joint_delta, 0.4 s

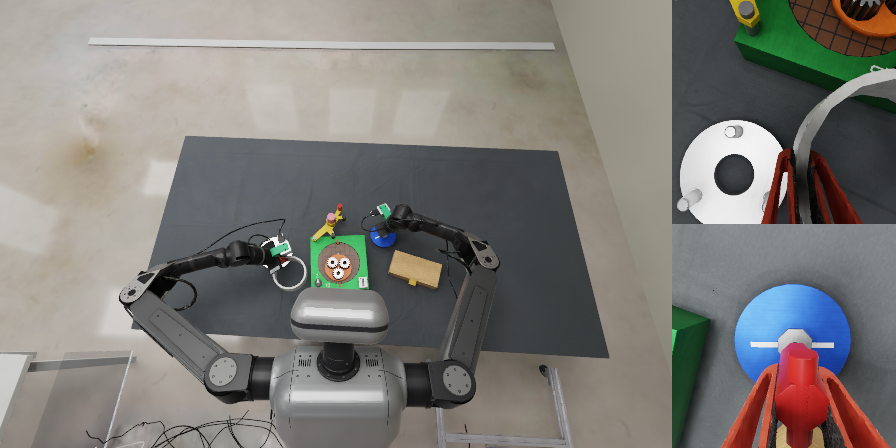R joints 26 149 -85 -22 -77 44, 505 -178 76, 18 6 -98, 41 -91 2, 22. L joints -23 121 -50 21 53 -7, 370 210 123, 19 -46 -87, -91 -41 1, 8. Camera 78 5 1225, 37 1 -93, 3 -100 0

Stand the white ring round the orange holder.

R500500500500500500479 L420574464435529489492
